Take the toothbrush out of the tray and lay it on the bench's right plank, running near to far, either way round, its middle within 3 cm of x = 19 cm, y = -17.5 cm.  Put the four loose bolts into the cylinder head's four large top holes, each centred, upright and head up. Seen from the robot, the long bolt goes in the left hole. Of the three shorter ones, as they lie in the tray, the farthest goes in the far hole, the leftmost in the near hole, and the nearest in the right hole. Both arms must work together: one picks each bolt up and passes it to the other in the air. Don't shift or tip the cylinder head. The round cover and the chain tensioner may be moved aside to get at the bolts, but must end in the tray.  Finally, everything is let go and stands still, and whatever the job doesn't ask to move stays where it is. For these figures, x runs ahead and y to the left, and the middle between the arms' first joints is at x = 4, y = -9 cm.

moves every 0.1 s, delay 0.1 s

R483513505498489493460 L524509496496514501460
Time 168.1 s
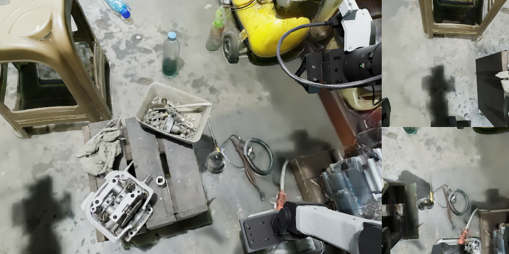C569 R578610323492590543598499520098 L403609285490588546597499524099

R466525510496479486460 L549518492493528502460
R449538511493469483460 L569524489492540503460
R446542511491465482460 L575523487494544503467
R448542510491465483470 L574521487497545502476
R448540508491463485489 L575522490498545501493
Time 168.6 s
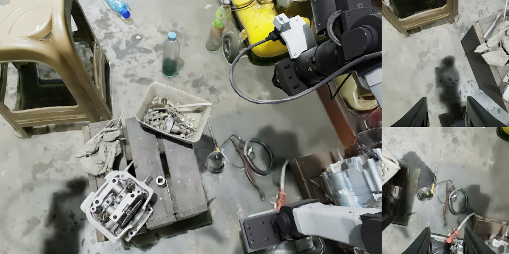C569 R557623326492595530582489556019 L427618282507592538597502478027

R448541506491462486500 L576522492501546499500
R448541505490461487500 L577520493503546497500
R448539506490460489500 L572523487502545497500
R448535507491460491500 L568525481500545498500
R451532507492461494500 L545517486500531499500
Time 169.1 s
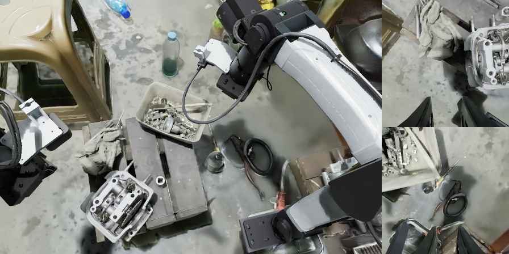C569 R535642328497599511543491590018 L457629276526594524567500425027

R453532504491462495500 L524508494500517498500
R459532503492465496500 L508500501501506498500
R463532501491467496500 L504499500501503498500
R478520497493476498500 L503500499
R489508496495485499500 L503500499
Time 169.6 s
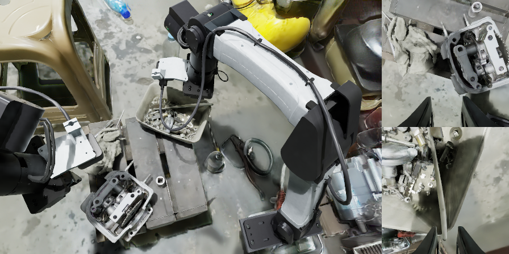C569 R518656332500600503502497600018 L462631275530593520555500417027

R498499494497492500500 L503500498
R499497494497496500500 L502500499
R499497494497497500500
R499497494497498500500
R500498494497499500500
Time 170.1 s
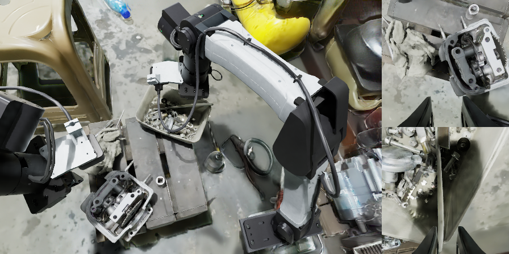C569 R517656332499600502496498600018 L463631275531593520554499416027

R501500495
R501501496
R501501498
hold
hold
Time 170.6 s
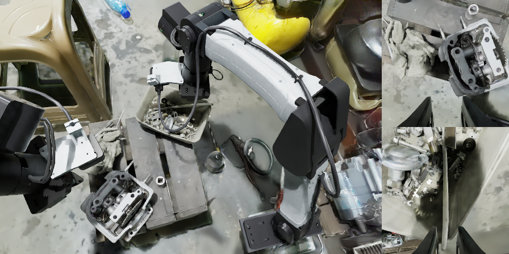C569 R517655331500600500496500600018 L463631274531593519554499416027

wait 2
R494507503502501501500
R489513506504502503500
R490522505504502502500
R495530501502502501500
R500531500
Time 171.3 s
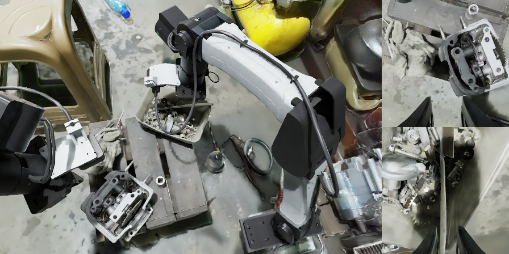C569 R515660331498600501495499600018 L463631274531593519554499416027

R501530501501503500500
R501525502501502500500
R501522503
R502519501500502499500
R503517499
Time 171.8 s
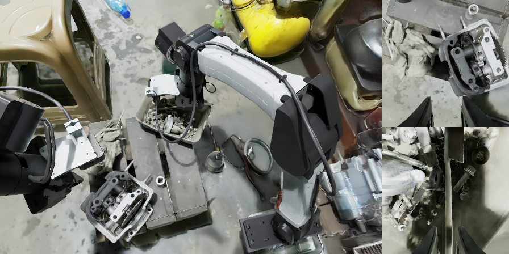C569 R516669330499600500496500600018 L463631274531593519554499416027

R503512499
R504509499
R503506500
R502505500
R503505499
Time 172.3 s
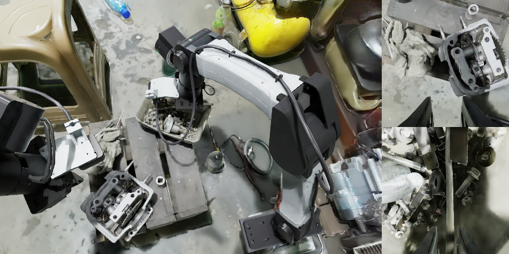C569 R516671330499600500496500600018 L463631274531593519554499416027

R503504499
R503503500
R502501501
hold
hold
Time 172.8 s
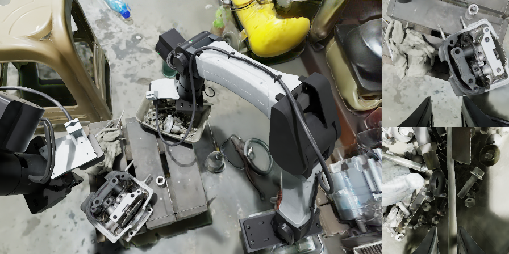C569 R516672329500600499497501600018 L463631274531593519554499416027

R501498501
R501498501
R501498501
R501498501
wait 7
R500499500500500500481
R500499500500500500481
R500499500500500500493
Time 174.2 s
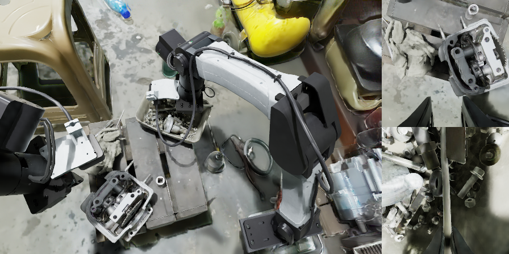C569 R516672329500600500497500600007 L463631274531593519554499416027

R500499500500500500493
R500499500500500500493
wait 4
R502479498
R504460497
R499439497506503506493
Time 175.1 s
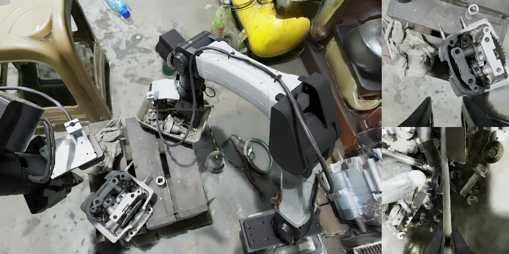C569 R517669329501600499497501600007 L463631274531593519554499416027

R494427497512507511493
R495437482512516512493
R494452471510524513493
R496485452504533510493
R500509443500541507493
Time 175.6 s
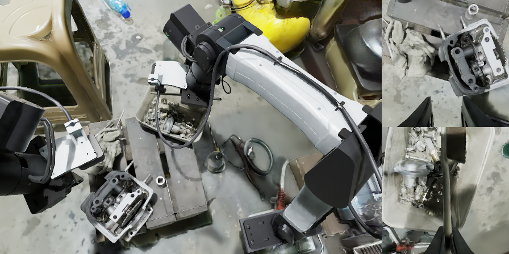C569 R517645320488598514516488598007 L463631274531593519554499416027

R500521443499547507493
R498520449501551508493
R496516454504554510493
R495513456505556511493
R491516457505556512493
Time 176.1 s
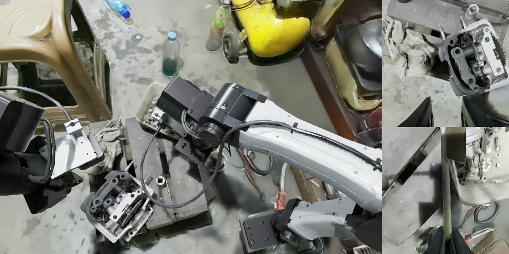C569 R519652293493598516563492577007 L463631274531593519554499416027

R487518458505555514493
R484524464504550515493
R483528469503546517493
R487534481503536514493
R490539489503528512493
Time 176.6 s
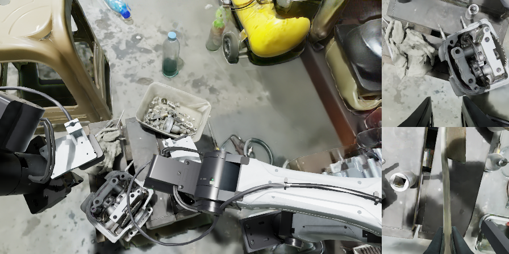C569 R517663274493597521593499537007 L463631274531593519554499416027

R494539499503518507493
R496540503503511504493
R498535504503507500493
R501530504503504499493
R500519504503502500493
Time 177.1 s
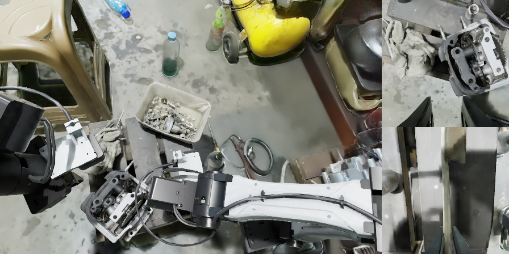C569 R518676273495597522598500522006 L463631274531593519554499416027

R499512504503501500493
R497507504503501500493
R498506504503501500493
R498506504503501500493
R498506504503501500493
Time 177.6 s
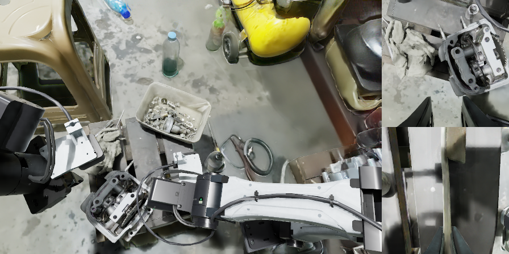C569 R518677273494597522598501522006 L463631274531593519554499416027

R499505503
R501504502
R501502501
hold
hold
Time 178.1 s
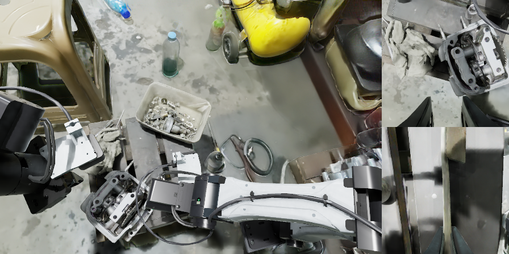C569 R517679274494597525598500521006 L463631274531593519554499416027

hold
hold
hold
R501501499500500500514
R501501499500500500509
R501500499500500500507
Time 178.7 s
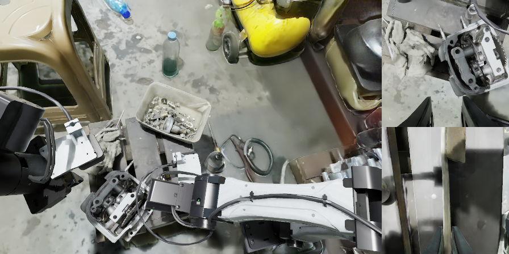C569 R518679274495597525598500521017 L463631274531593519554499416027

hold
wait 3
R504497500500500499500
R509494499500500497500
R515485498499500495500
R518476496498500493500
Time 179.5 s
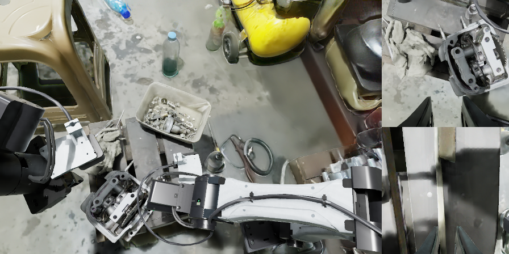C569 R520679273497597524598497521015 L463631274531593519554499416027

R507461503497499496500
R493449510496498500500
R485448523495493502500
R485453532493488501500
R491469543491480497500
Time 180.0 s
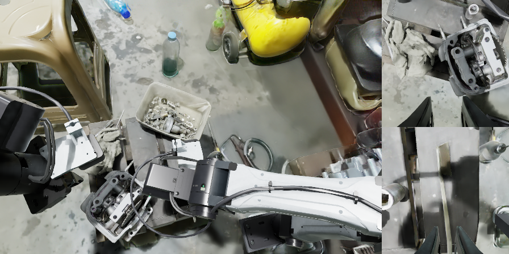C569 R516662281495597523598499522015 L463631274531593519554499416027

R493483550489473493500
R496496555486467490500
R496500556485463490500
R492499559485460493500
R488497560486459496500
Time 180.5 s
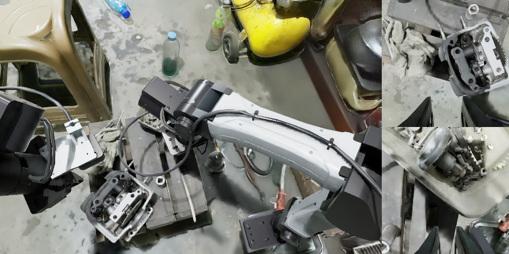C569 R514659308502599512587493548015 L463631274531593519554499416027

R484500559489462499500
R482503557491465501500
R482510545495471503500
R482515537497476504500
R493523513495483502500
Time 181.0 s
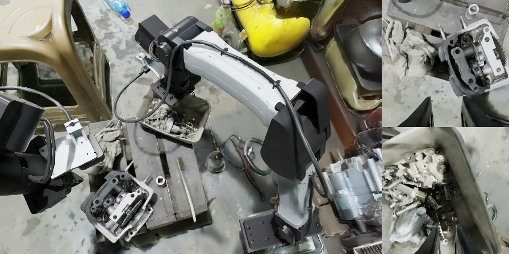C569 R508662333501600507566494575015 L463631274531593519554499416027

R500528499493489500500
R501521493494494501500
R499514494495496502500
R496507497496497503500
R495504498497498503500
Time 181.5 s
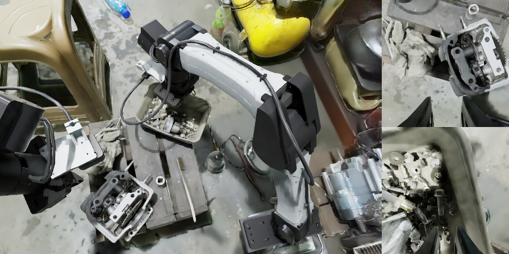C569 R509668333503600505559494580015 L463631274531593519554499416027

R496504498496498503500
R496504498496499503500
R496503498497499503500
R496502498
R497500500
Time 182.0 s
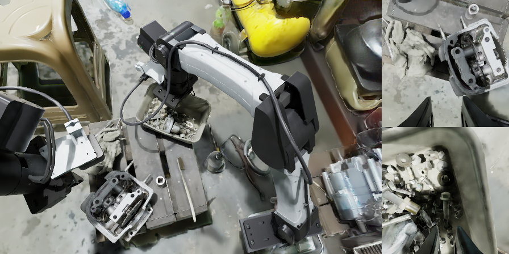C569 R508669332501600502558498581015 L463631274531593519554499416027

hold
hold
hold
hold
R501505502499500499500
R501510502498501498500
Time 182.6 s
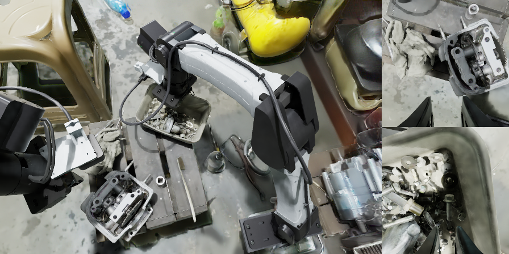C569 R507669332500600501558499582015 L463631274531593519554499416027

R501509503
R501508502
R501505502499501499500
R500505502
R500505502
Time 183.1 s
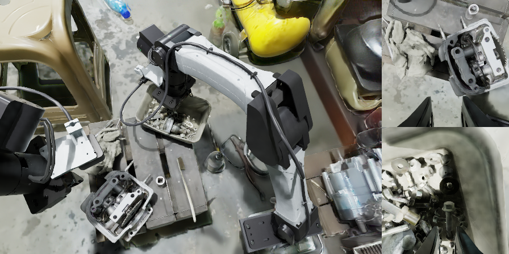C569 R508673332503600498558500581015 L463631274531593519554499416027

R500505502499501499500
R500505502499500499500
R500503502
R501503501
R501502501500501499500
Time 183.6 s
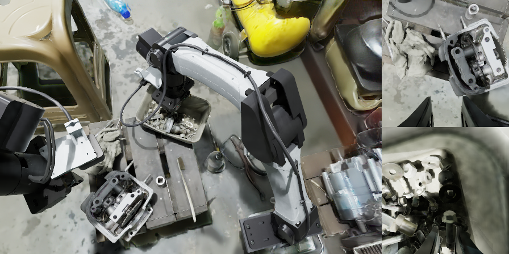C569 R508676332504600497558500582015 L463631274531593519554499416027

R501502501
R501502501
R501502501
R501501501
R501502500
R501501500
R502501500
R502501500
R501501500
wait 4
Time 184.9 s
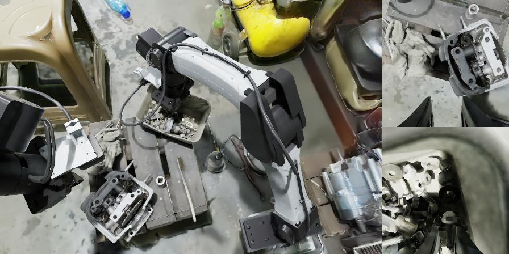C569 R508676333504600497558500581015 L463631274531593519554499416027

hold
R501501500499500500484
R501501500499499500484
R500501499499499500495
hold
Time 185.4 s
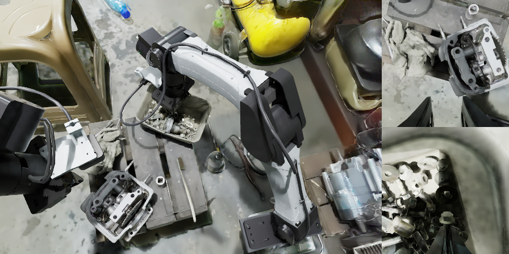C569 R508676333505600497558500581004 L463631274531593519554499416027

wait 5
R499487500502500502496 L512497513507500492500
R498473501505500505496 L524493526515500484500
R498461502507500507496 L529494529518500480500
R498448502510500509496 L530493527518499479500
R498438502512500511496 L529491525517499479500
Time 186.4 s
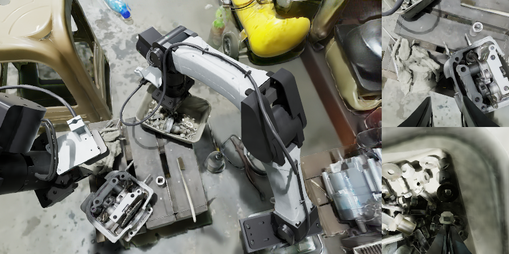C569 R508673333503600499558500581004 L468633280541586530555503416027

R499435501513500511496 L529490525517499479500
R491448484503487518496 L529489524517499479500
R483461466493474524496 L529488523517499478500
R480469458490464527496 L530486522517500478500
R480469459492460528496 L530484522518500478500
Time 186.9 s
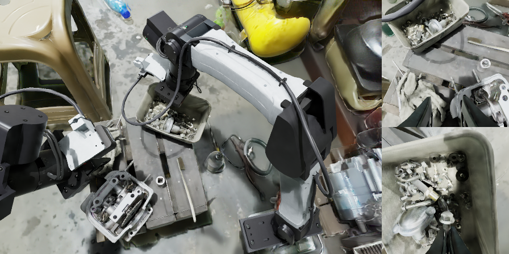C569 R505660326484599495543511590004 L475635287556571544559504419027

R481465462497458531496 L530482522519500478500
R481462463500458534496 L529480521519500477500
R481461463502459536496 L528478521520500476500
R481462464504459537496 L527475520520500476500
R481466464505461539496 L525487516515500479500
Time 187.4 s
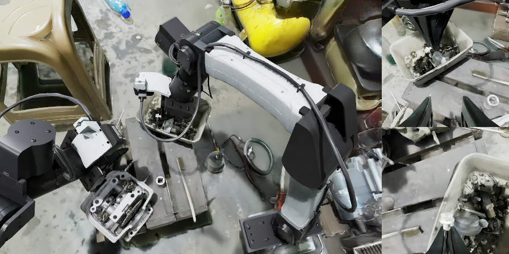C569 R500654312461588473490525596004 L483637293567550555561505421027

R482470464506462540496 L522499513510499482500
R487477467508464537496 L522508512505500487500
R490482471510466534496 L522509513504500491500
R493481481510476526496 L521504513504501494500
R494479488508485519496 L518504512503500495500
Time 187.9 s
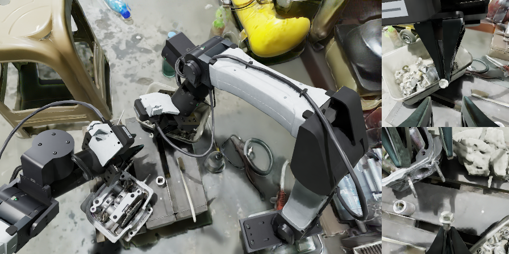C569 R497654301448573455445512583004 L490645296572541556562500421027

R495478494506492513496 L514503509503500496500
R496479495504496510496 L511502507503500497500
R497480495503498508496 L509497506503500497500
R498481496503499507496 L507495504503500497500
R499483496502500505496 L505493504503500497500
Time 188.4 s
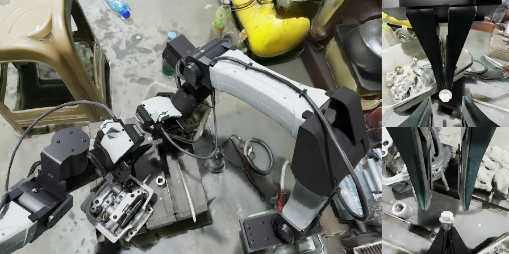C569 R496651300445570455439503580004 L493649298572542555561498421027

R499489497501500503496 L504492503503500497500
R500497498 L504492503503500498500
R500502500 L504493503503500498500
R501503500 L504493503503500498500
R500502500 L504493503503500498500
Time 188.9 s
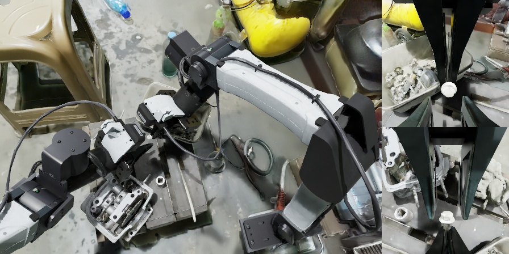C569 R496648300442569456439500579004 L494648298572541555561498421027

R500502500 L503494502
L502496502
L501497501
hold
hold
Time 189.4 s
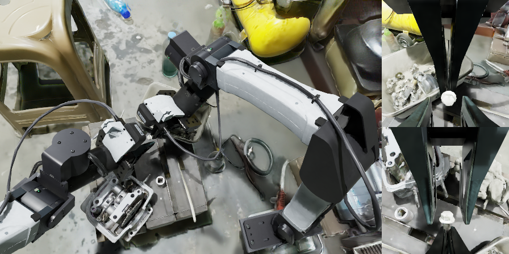C569 R496648300442569456439500579004 L494647299573539556561499421027

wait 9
L500497500
L501494500
L501495499
L500497498
L499499498
L499499498
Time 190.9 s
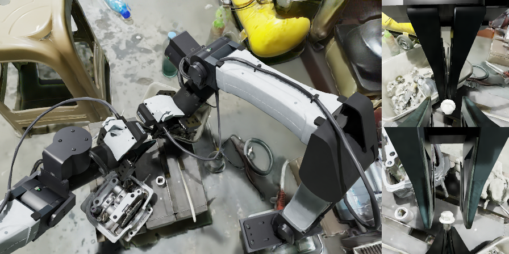C569 R496648300442569456439501580004 L495646299573539556561499421027

L499498499
L499498499
L499498499
L499498499
hold
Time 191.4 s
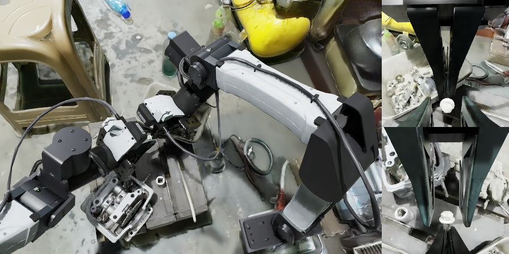C569 R496648300442569456439501580004 L495645299573539556561499421027

hold
hold
hold
L500501500500500500474
L500501500500500500474
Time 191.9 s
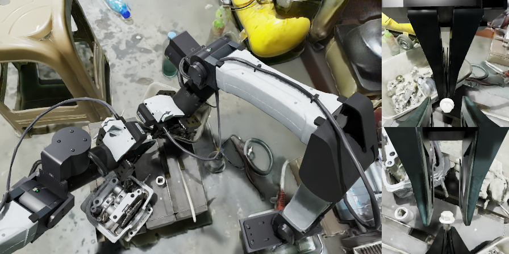C569 R496648300442569456439501580004 L495645299573539556561499421011

L500501500500500500490
L500501501500499500490
L500501501500499500490
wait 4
R500500500500500500514
R500500500500500500512
R500500500500500500509
hold
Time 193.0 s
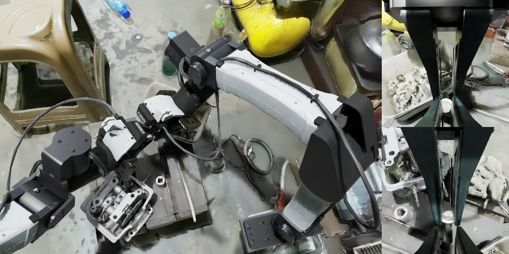C569 R496648300443569456439501580016 L495645299572539557562499422011

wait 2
L500502499
L500502499
R512504511504501492500 L485523483486499510491
R524509522507501485500 L470543467473497520491
R524514535513503477500 L462538461467496527491
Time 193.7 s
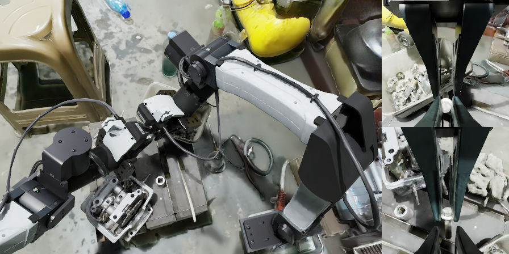C569 R498649302446573458440502580016 L493650296570548554563496422011

R521518543516504473500 L460521462468495529491
R507521545518506471500 L464504467470495531490
R497522546518508471500 L464499466470494533490
R488523540516508476500 L464500463468494535490
R485523536514508481500 L463505461466494537490
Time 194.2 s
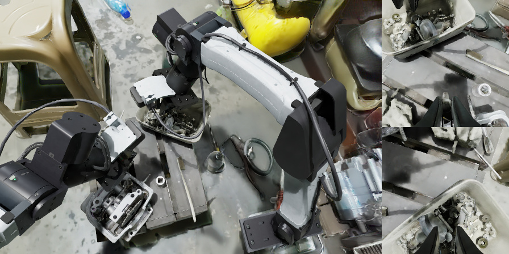C569 R497655321468593480447500584016 L485646289547580538569493428011

R489525527511508488500 L464506463467493536490
R491526521509507492500 L467502467469492534490
R499529508504504494500 L474500474475491529491
R505534499500502494500 L480501480480491524491
R506528495498501495500 L478508477483492519491
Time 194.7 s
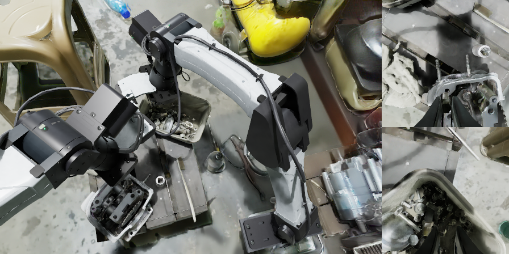C569 R494665328478597489452499588016 L482645285516598514576496435011

R504519497499501497500 L476512475486493516491
R500509500 L478509478489495512491
R499505500 L483506482492497509490
R500504499 L486505485493498508490
R500504499 L487505487494499507490
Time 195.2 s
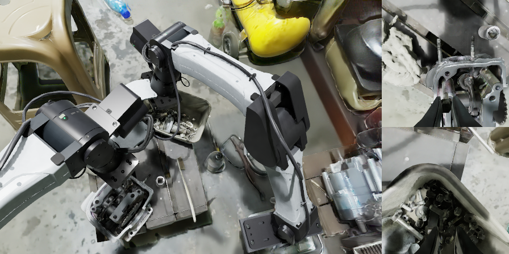C569 R495669327480597488453501588016 L479647282508599507579498439011

R500503498 L488504488494499506490
R500500499 L488504489495499506490
L489503490495499505490
R500498500 L492503492496500504490
R500498500 L495502495498500503490
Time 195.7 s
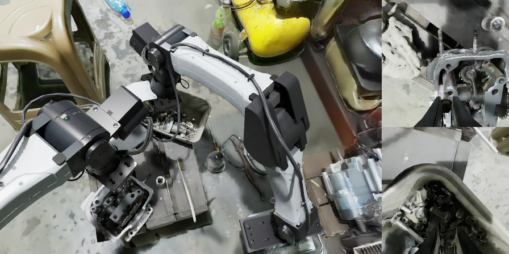C569 R495670327481597488453501588016 L477648280503600503580499439011

R500498500 L497502497
R500498500
R500497500
R500498500
R500498500 L501499501
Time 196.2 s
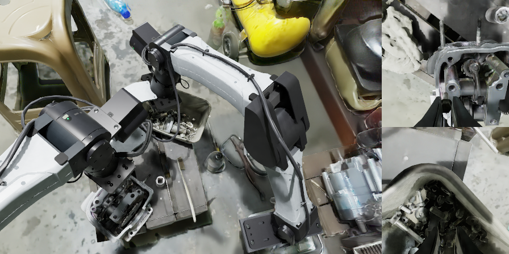C569 R495670327481597488453501588016 L476648279501600502580500439011

R500498500
R500498500
R500498500 L501499501
R500498500
R500498500
R500498500
R500498500
R500498500
R500498500
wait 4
L501501498499501500490
L502502496
L502503495499502500490
L502504494498502501490
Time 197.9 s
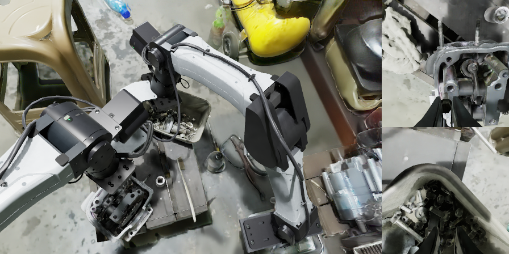C569 R495670327480597488453501588016 L476649278501600502579500439011

L502502496
L501501498
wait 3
L500502500
L501504500
L501505500498500501490
L501506500
L501506500497500501490
